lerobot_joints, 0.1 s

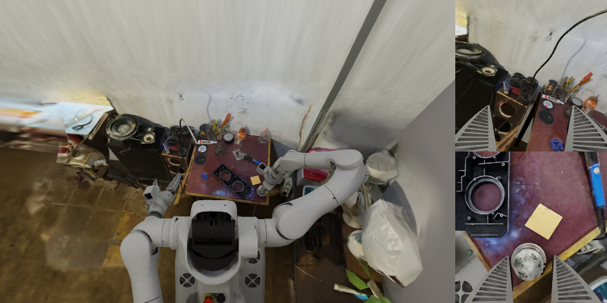R joints 71 -59 -157 -124 93 -37 -10, 377 -246 44, 12 13 -98, 74 -67 0, 64. L joints 123 -14 -13 -167 -25 30 -9, 344 258 235, 92 -3 -39, 11 -94 33, 116. Camera -187 -36 1349, 53 0 -85, 0 -100 1
{"right_j1.pos": 70.8, "right_j2.pos": -59.2, "right_j3.pos": -157.5, "right_j4.pos": -123.6, "right_j5.pos": 93.3, "right_j6.pos": -36.8, "right_j7.pos": -10.5, "right_grip.pos": 54, "left_j1.pos": 123.3, "left_j2.pos": -13.7, "left_j3.pos": -13.2, "left_j4.pos": -167.0, "left_j5.pos": -24.6, "left_j6.pos": 30.3, "left_j7.pos": -8.9, "left_grip.pos": 97}

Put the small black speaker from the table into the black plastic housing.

{"right_j1.pos": 67.9, "right_j2.pos": -60.0, "right_j3.pos": -155.5, "right_j4.pos": -122.8, "right_j5.pos": 92.7, "right_j6.pos": -37.7, "right_j7.pos": -10.6, "right_grip.pos": 54, "left_j1.pos": 123.3, "left_j2.pos": -13.7, "left_j3.pos": -13.2, "left_j4.pos": -167.0, "left_j5.pos": -24.6, "left_j6.pos": 30.3, "left_j7.pos": -8.9, "left_grip.pos": 99}
